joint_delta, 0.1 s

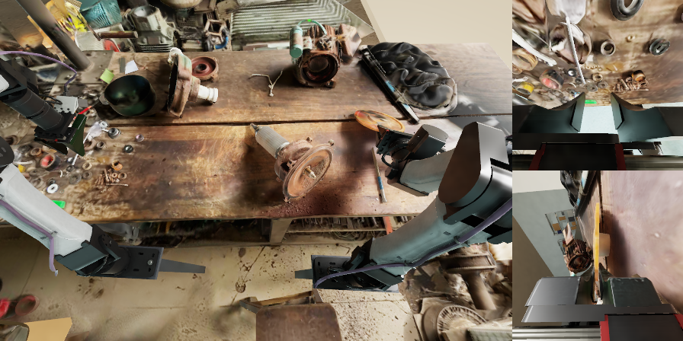R joints -26 105 33 48 -11 86, 421 -440 61, 89 -22 -39, -38 11 -92, 6. L joints 31 116 94 -67 0 35, 297 514 76, 2 1 -100, -6 -100 -1, 51. Camera -18 -68 613, 44 4 -89, 5 -100 -2

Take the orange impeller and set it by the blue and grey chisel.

R496508476552500501494 L503505497491500504501
